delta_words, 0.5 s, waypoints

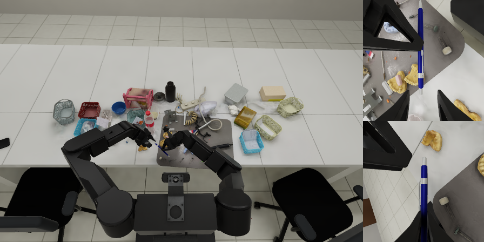R -80 1106 563, -69 70 -16, 53 65 54, 7. L -147 1087 594, 59 81 1, -62 46 -63, 34. Camera 1212, 2 82 57, 100 -3 0

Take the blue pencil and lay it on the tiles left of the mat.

R left 1 away 1 tipaway 0 close 7 L right 23 down 24 away 3 tipaway 0 open 1
